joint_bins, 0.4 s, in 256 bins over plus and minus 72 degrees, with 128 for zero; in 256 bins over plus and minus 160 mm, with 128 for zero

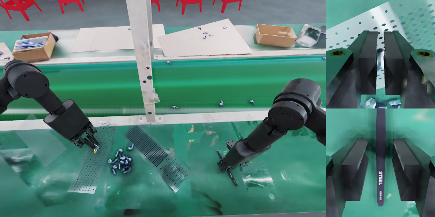R joints -34 66 30 -82 57 98 28, 476 -272 18, 0 1 -100, 33 -94 0, 22. L joints -136 -89 134 -64 -42 96 -97, 559 240 25, -10 -17 -98, 84 -54 1, 5. Torso joints 124. Base. Camera 308 -44 613, 58 1 -81, 1 -100 -1

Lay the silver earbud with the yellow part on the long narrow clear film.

128 128 128 128 128 127 128 78 128 128 128 128 128 128 128 2 128 128 128 128
